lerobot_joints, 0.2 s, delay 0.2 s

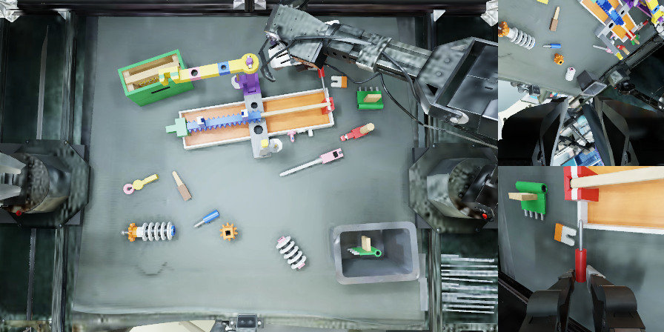R joints -34 35 -11 -19 88 52, 281 -160 44, 8 -49 -87, -15 85 -50, 12. L joints 2 -63 32 -1 77 -136, 2 300 329, 0 -68 -73, 74 -50 46, 27. Camera -5 -7 717, 7 1 -100, 1 -100 0
{"right_j1.pos": -34.1, "right_j2.pos": 34.6, "right_j3.pos": -10.8, "right_j4.pos": -19.1, "right_j5.pos": 88.2, "right_j6.pos": 52.3, "right_grip.pos": 19, "left_j1.pos": 1.9, "left_j2.pos": -63.1, "left_j3.pos": 31.8, "left_j4.pos": -1.2, "left_j5.pos": 77.3, "left_j6.pos": -135.7, "left_grip.pos": 43}

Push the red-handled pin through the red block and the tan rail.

{"right_j1.pos": -33.0, "right_j2.pos": 32.6, "right_j3.pos": -8.1, "right_j4.pos": -18.8, "right_j5.pos": 87.2, "right_j6.pos": 53.5, "right_grip.pos": 0, "left_j1.pos": 1.9, "left_j2.pos": -63.1, "left_j3.pos": 31.8, "left_j4.pos": -1.2, "left_j5.pos": 77.3, "left_j6.pos": -135.7, "left_grip.pos": 44}
